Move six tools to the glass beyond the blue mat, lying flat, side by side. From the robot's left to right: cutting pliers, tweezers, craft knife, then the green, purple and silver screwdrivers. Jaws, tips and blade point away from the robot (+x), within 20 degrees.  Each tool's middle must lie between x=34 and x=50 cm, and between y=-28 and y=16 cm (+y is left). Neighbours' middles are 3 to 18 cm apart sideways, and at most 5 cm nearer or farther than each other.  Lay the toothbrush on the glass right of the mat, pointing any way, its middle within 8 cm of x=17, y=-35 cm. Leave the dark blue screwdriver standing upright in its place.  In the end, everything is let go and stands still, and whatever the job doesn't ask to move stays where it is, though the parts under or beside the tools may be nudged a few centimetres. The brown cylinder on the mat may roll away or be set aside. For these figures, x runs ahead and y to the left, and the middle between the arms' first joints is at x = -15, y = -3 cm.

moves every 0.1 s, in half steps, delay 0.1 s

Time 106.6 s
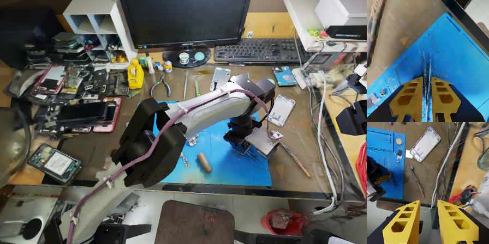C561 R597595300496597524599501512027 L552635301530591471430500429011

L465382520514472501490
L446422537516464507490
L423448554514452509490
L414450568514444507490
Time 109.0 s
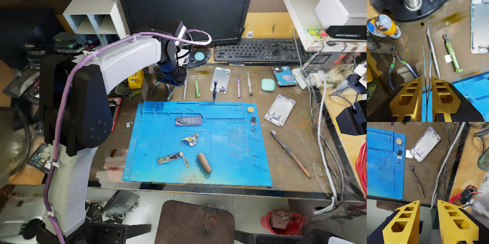C561 R598595300496597524599501512027 L495628366511593535597497477011

L466526572514448509490
L475522561518458505490
L492520536512480503490
L507516520506498500490
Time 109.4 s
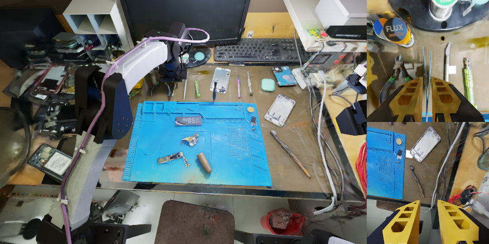C561 R598595300496597524599501512027 L493637373504593536600497496011

L507500520508502500490
L507486522510502501490
L503480520510502501490
L501480518510502503490
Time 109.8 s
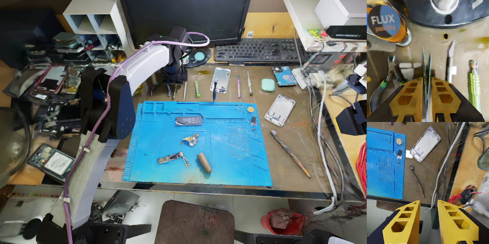C561 R598595300496597524599501512027 L494639374505593536600497496011

L499482516510500503490
L499482516510500503490
L499482516510500503490
L499482516510500503490
L499482516510500503490
L499482516510500503490
L499482516510500503490
L499484514510500503490
L499484512508500502490
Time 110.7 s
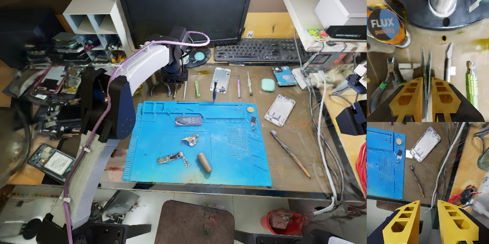C561 R598595300496597524599501512027 L494639374505593537600496496011

L498486508506500504490
L496488506504500504490
L496488506504500504490
L496488506504500504490
L496488506504500504490
L496488506504500504490
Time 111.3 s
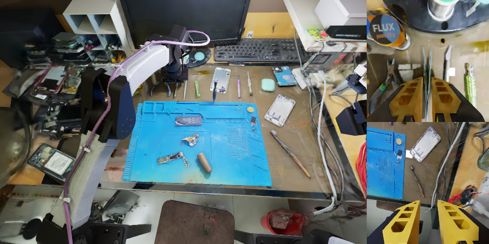C561 R598595300496597524599501512027 L495638375506592538600495496011

L496490504
L496496500
L496500498
L496502496
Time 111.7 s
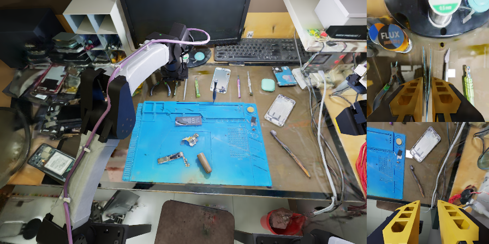C561 R598595300496597524599501512027 L494637376505592540600496496011

L498502496
L498502496
L498502496
L498502496
L498502496
L498502496
L498502496
L496510494
L496520492496502504490
L496524492494502504490
L497528490494500504490
L497528490494500504514
L497528490494500504512
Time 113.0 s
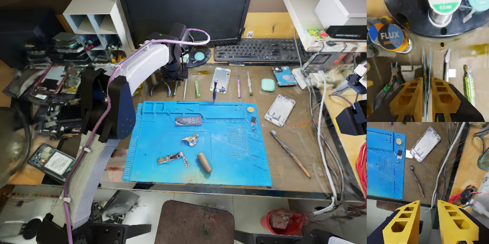C561 R598595300496597524599501512027 L494637376505592539600497495012

L496516492496500502510
L498504494498500502500
L502452502508500498500
L504400508516500493500
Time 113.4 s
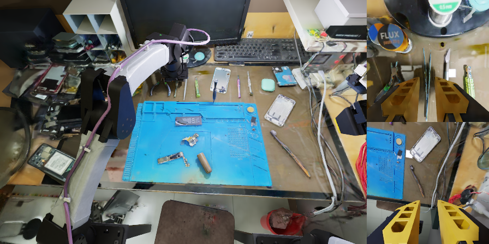C561 R598595300496597524599501512027 L494637376505592539600497495022

L500388498514500495500
L497380488510500497500
L489398473508502498537
L486430463504504500537
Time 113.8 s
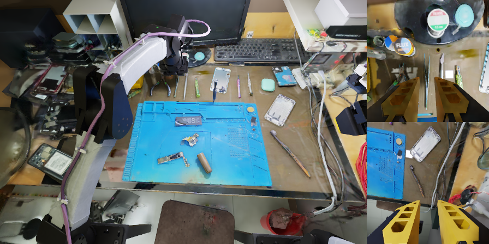C561 R598595300496597524599501512027 L494626377507590544600495495039

L477436441506506500520
L477428435510506499500
L473412414516510495500
L475396409524512493500
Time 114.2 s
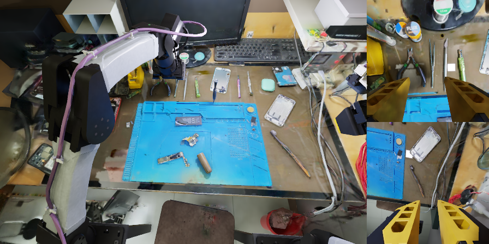C561 R598595300496597524599501512027 L489622363505592540600498493059

L477406397524514493500
L484420395522514493500
L483442405518512495500
L483458411514510499500
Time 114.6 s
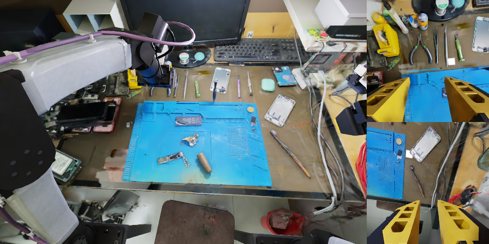C561 R598595300496597524599501512027 L482611345508589545599498487059

L472474418506504504500
L460484416499502510500
L478492469502498502500
L493500514504498494500
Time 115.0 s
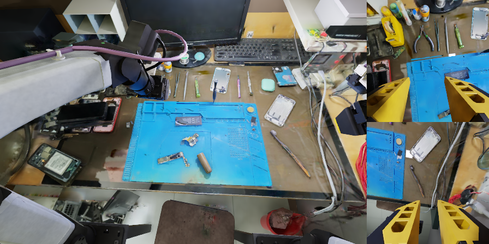C561 R598595300496597524599501512027 L478609335507588547599500486059

L503504526504498494500
L507502522504500494500
L507498514502500494500
L507494510504502494500
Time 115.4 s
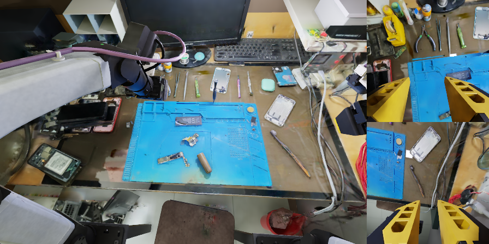C561 R598595300496597524599501512027 L478610337506588547599500487059

L508494508504502494500
L508498506502502494500
L508498504502502494500
L508498504502502494500
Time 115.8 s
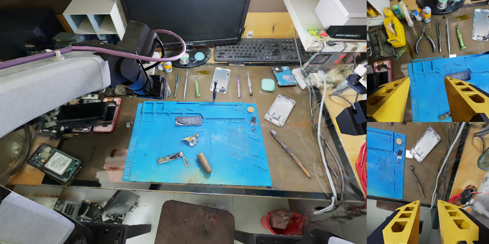C561 R598595300496597524599501512027 L478609338507588548599500487059

L506498504
L506498504
L508498504
L506498504
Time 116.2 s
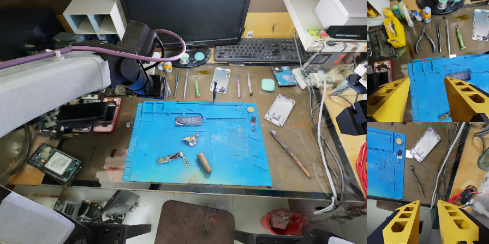C561 R598595300496597524599501512027 L478609338507588548599500487059

L506500504
L506498504
L508500504
L508500502
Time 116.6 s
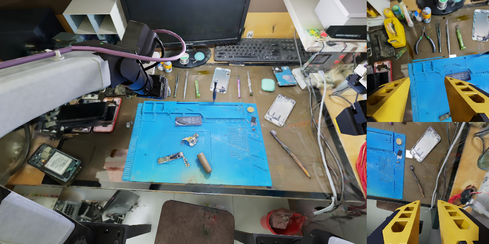C561 R598595300496597524599501512027 L478609338507588548599500487059

L506500502
L506500502
L508500502
L508500502
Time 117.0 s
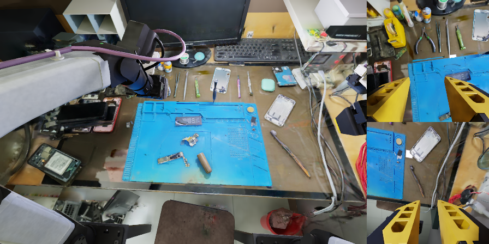C561 R598595300496597524599501512027 L478609338507588548599500487059

L506500502
L506500502
L508500502
L506500502
L506500502
L506500502
done
